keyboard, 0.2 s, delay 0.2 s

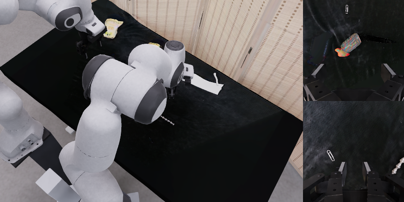R 98 1042 709, 3 100 1, -7 1 -100, 27. L -276 895 850, 0 100 0, -60 0 -80, 85. Camera 1130, 0 84 54, 100 0 0

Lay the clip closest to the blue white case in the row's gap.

R> d2 f14 w7 q4 x1
